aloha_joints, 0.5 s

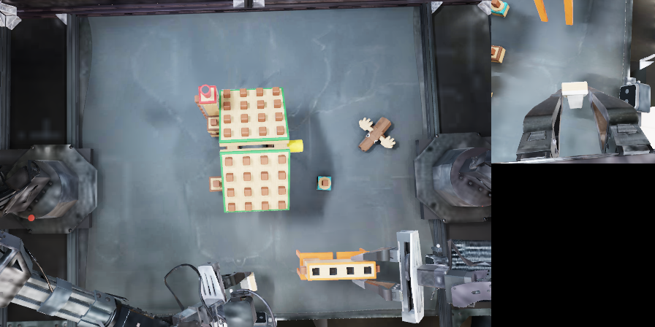R joints 56 -23 53 -64 47 -82, -169 -186 166, 0 77 -64, 100 0 -1, 31. L joints -38 18 19 60 39 -96, -212 21 80, 15 -69 -71, -98 -22 0, 31. Camera -8 15 856, 7 1 -100, -3 -100 -1
[-0.671, 0.307, 0.329, 1.043, 0.673, -1.675, 0.47, 0.982, -0.398, 0.921, -1.108, 0.815, -1.423, 0.48]

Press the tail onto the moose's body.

[-0.461, 0.160, 0.218, 0.610, 0.573, -0.897, 0.00, 0.982, -0.398, 0.921, -1.108, 0.815, -1.423, 0.00]
